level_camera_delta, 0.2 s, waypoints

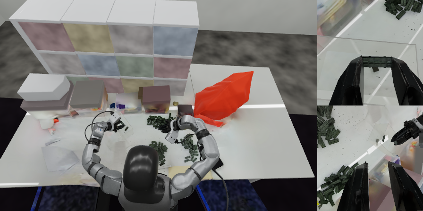R 25 846 405, -70 70 9, -68 -71 20, 23. L -219 978 511, 58 65 49, 66 -2 -75, 31. Camera 1073, 1 83 56, 100 -1 0

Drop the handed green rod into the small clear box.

R499500499500500500501 L495501499500499502469
